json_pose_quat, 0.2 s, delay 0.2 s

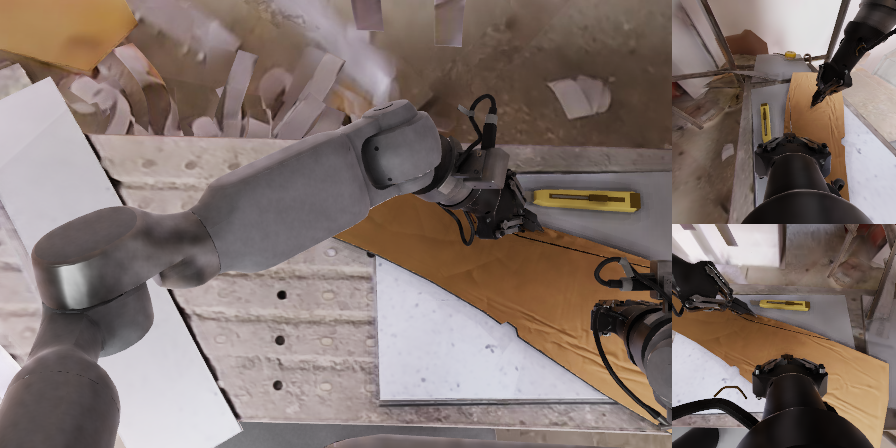R 332 -323 34, 37 3 -93, 7 -100 0, 0. L 424 -239 50, -9 -70 -71, -98 18 -5, 0. Camera 112 17 1124, 27 1 -96, 5 -100 0
{"right": {"position": [0.332, -0.323, 0.034], "rotation": [0.008, -0.981, -0.033, -0.191], "gripper": 0.000}, "left": {"position": [0.424, -0.239, 0.050], "rotation": [0.278, 0.584, -0.716, 0.261], "gripper": 0.000}}

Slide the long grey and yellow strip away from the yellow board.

{"right": {"position": [0.329, -0.324, 0.026]}, "left": {"position": [0.425, -0.236, 0.048], "rotation": [0.274, 0.584, -0.719, 0.260]}}
